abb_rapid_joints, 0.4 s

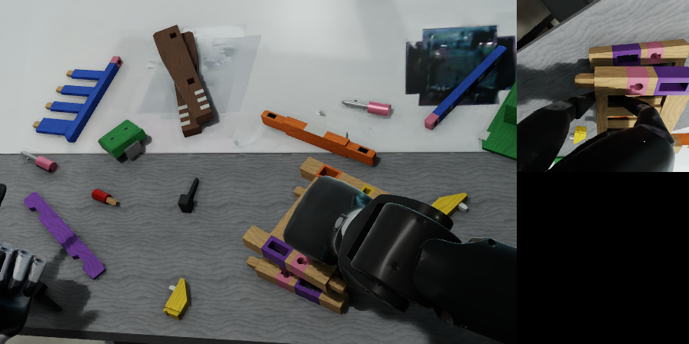R joints -42 -35 55 -33 -59 10 60, 350 -76 59, 23 -12 -97, 47 88 0, 10, tips 3 93 171, 5 129 183, -7 91 119, -28 92 121, -46 95 119. L joints 12 3 19 -17 -49 6 -19, 315 258 172, 34 -46 82, 90 41 -14, 95, tips 13 77 165, 14 192 161, 22 103 108, 41 105 108, 58 110 105. Camera -27 -184 720, 58 25 -77, 16 -97 -19
T_ROB_R: MoveAbsJ [-41.9,-35.2,54.8,-32.9,-59.0,9.9,59.7], vmax, fine, tool0;
T_ROB_R: g_MoveTo 10.2;
T_ROB_R: Set_thumb [3.0,93.4,171.4];
T_ROB_R: Set_index [5.3,129.1,182.5];
T_ROB_R: Set_middle [-7.3,90.6,119.1];
T_ROB_R: Set_ring [-27.5,92.3,121.5];
T_ROB_R: Set_little [-45.9,95.0,119.3];
T_ROB_L: MoveAbsJ [12.2,2.9,19.1,-17.1,-49.5,6.4,-19.4], vmax, fine, tool0;
T_ROB_L: g_MoveTo 95.0;
T_ROB_L: Set_thumb [12.9,77.3,165.1];
T_ROB_L: Set_index [13.6,191.9,161.0];
T_ROB_L: Set_middle [21.7,102.8,107.9];
T_ROB_L: Set_ring [41.2,105.4,108.4];
T_ROB_L: Set_little [57.9,109.9,104.6];

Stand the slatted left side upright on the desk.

T_ROB_R: MoveAbsJ [-42.9,-33.1,52.1,-29.1,-52.5,8.4,54.4], vmax, fine, tool0;
T_ROB_R: g_MoveTo 0.0;
T_ROB_R: Set_index [5.3,128.9,182.5];
T_ROB_L: g_MoveTo 94.4;
